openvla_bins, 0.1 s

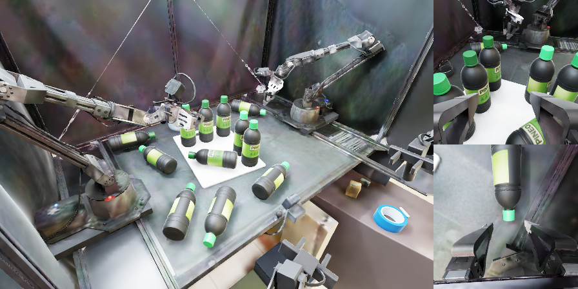R 258 -224 1168, -33 66 67, 45 -52 73, 56. L -77 -104 807, 64 -15 76, 74 38 -55, 66. Camera 604, 0 -81 -59

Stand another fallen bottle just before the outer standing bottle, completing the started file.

128 128 128 128 128 128 215 128 128 128 128 128 128 252
